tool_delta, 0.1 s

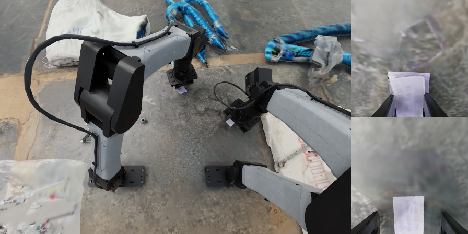R 229 531 152, -1 100 4, 66 4 -75, 58. L 22 518 298, 1 100 0, 94 -1 33, 27. Camera 546, 0 95 30, 100 0 0

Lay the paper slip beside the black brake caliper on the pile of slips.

R498501505500498500501 L500498497500500500493
